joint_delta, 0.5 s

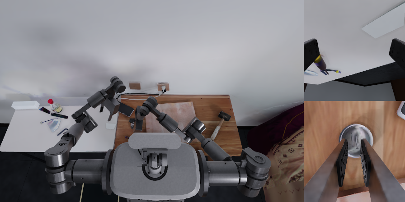R joints 150 -115 -134 -60 32 98 -30, 393 150 44, 13 28 -95, 99 -4 12, 15. L joints -135 -83 145 -81 -46 132 -11, 452 371 78, -36 35 -87, -71 -71 0, 93. Camera -123 -4 1251, 51 3 -86, 2 -100 -2

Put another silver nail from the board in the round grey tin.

R491543575398397676789498 L500504501501501500504501
